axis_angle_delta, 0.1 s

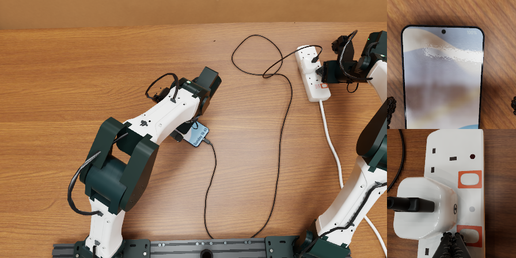R 531 -394 51, 54 26 -80, 13 -97 -22, 0. L 381 64 36, 22 20 -96, 81 -58 7, 98. Camera 66 33 789, 35 0 -94, -2 -100 0

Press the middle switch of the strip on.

right position: 0.4 -0.2 -0.2; rotation: -0.41 -0.91 0.01 0.6; gripper: 0.0
left position: -0.7 -1.6 3.3; rotation: -0.87 -0.31 -0.38 5.0; gripper: 9.9
